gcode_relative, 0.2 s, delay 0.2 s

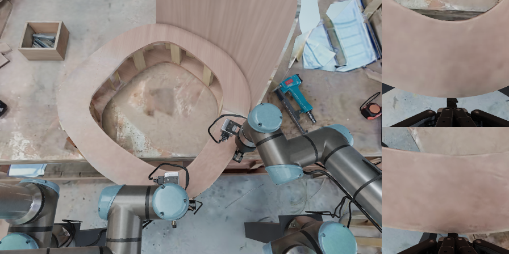R 302 -214 142, 0 0 -100, 87 -50 0, 0. L 114 13 143, -1 0 -100, 4 -100 0, 0. Camera 80 -16 999, 34 -3 -94, -3 -100 2

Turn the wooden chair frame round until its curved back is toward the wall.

T1 G91 G1 X0.4 Y0.2 Z0.3
T2 G91 G1 X0.0 Y0.0 Z0.0 A0.0 B0.0 C0.0 S0.1
